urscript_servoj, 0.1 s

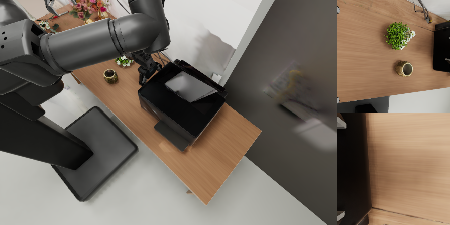R joints -109 -35 139 -121 -65 58 1, 372 -236 102, 18 -17 -97, 98 7 17, 106. L joints -25 110 -47 -130 46 4 -46, 285 289 258, 5 -59 -81, -100 -9 0, 107. Camera 12 -648 863, 33 27 -90, 69 -72 4
servoj([-1.9110, -0.6143, 2.4300, -2.1071, -1.1265, 1.0131, 0.0226]) # right
rq_move(1) # right
servoj([-0.4364, 1.9267, -0.8227, -2.2629, 0.8091, 0.0725, -0.8028]) # left
rq_move(0) # left

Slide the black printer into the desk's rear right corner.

servoj([-1.9481, -0.6419, 2.4875, -2.0981, -1.1000, 1.0247, 0.0431]) # right
rq_move(0) # right
